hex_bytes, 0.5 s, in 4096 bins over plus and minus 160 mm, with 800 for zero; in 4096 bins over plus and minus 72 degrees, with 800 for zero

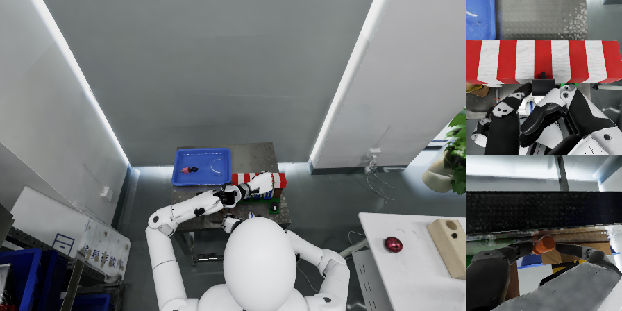R -23 1107 486, -32 59 74, -94 -14 -30, 25, tips -5 113 211, -5 155 204, -15 117 145, -33 120 143, -51 125 142. L 118 911 573, 3 94 34, 100 -3 0, 29, tips 86 100 177, 88 160 182, 74 120 126, 90 121 117, 107 125 111. Camera 1117, 0 78 63, 100 0 0

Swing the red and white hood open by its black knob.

800800800800800800B12800800800800800800800800800800800800800800800C0D7FB8728098DA801FFF800800800800800800800800800800800800800800800
